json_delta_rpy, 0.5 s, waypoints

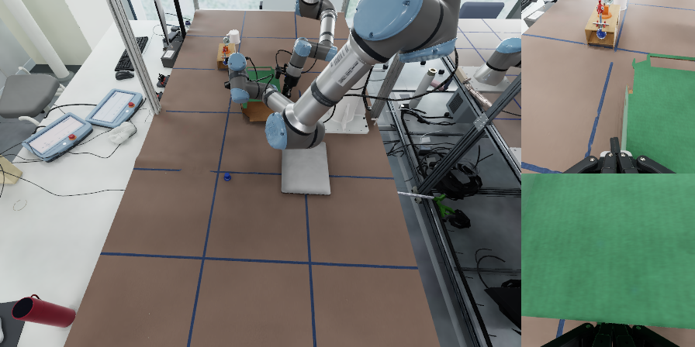R 303 -90 21, 29 15 -95, 6 -99 -14, 0. L 550 -78 108, 11 -52 -85, -98 -19 0, 0. Camera 378 1109 1013, 2 -58 -82, -100 -4 -1

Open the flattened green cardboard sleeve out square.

{"right": {"position": {"x": 1.3, "y": 0.4, "z": -0.2}, "rotation": {"roll": 0.1, "pitch": -0.6, "yaw": 0.1}}, "left": {"position": {"x": -3.2, "y": 0.3, "z": -1.0}, "rotation": {"roll": 0.1, "pitch": 0.2, "yaw": 0.2}, "grip": 0.00}}
